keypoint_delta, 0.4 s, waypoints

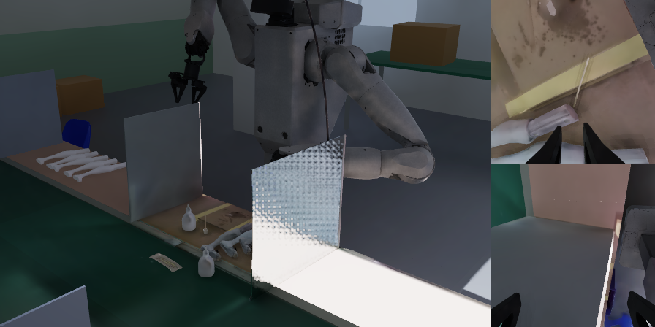R -230 485 2032, -20 95 -24, 63 31 71, 89. L 40 799 1727, -41 90 11, 87 35 35, 19. Camera 868, 0 34 94, 100 0 0

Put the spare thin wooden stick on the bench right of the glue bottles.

L464498524536511487520513505
